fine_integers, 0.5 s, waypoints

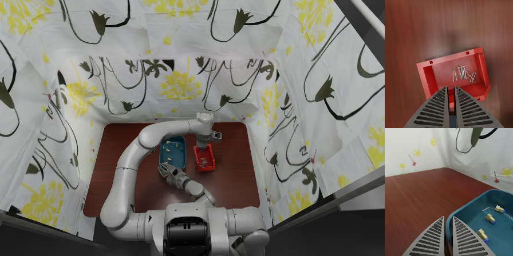R 402 145 62, 63 62 -46, 73 -68 9, 12. L 482 -104 94, 2 0 -100, -99 12 -2, 10. Camera -135 -3 1289, 55 -4 -83, -5 -100 1
40240,14501,6236,-21938,-10279,-13906,1226,48210,-10431,9412,-20808,23374,-201,1044

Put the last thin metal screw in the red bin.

40196,14544,6192,-22059,-10249,-13839,837,50876,-2860,10638,-21268,23161,-14,989
